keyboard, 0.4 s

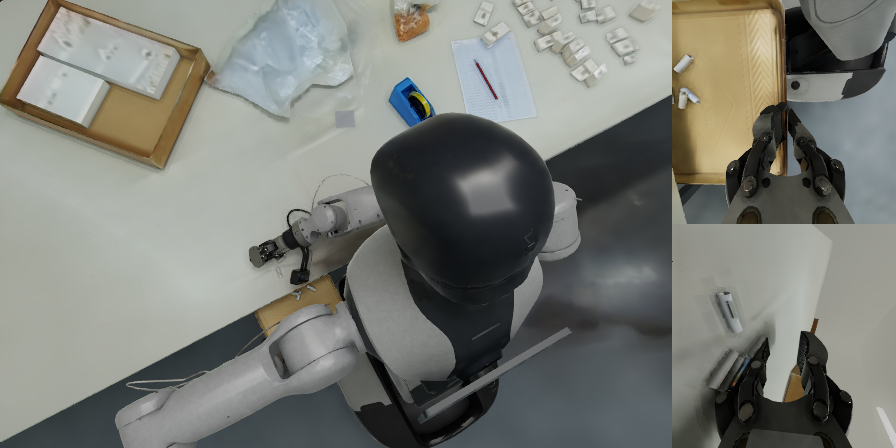R -223 1174 117, -83 39 -40, -34 -92 -18, 39. L -78 1236 -122, 49 84 25, 46 0 -89, 2. Camera 1200, 0 98 18, 100 0 0

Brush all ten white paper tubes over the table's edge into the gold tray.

R> d27 s49 q2 L> x2
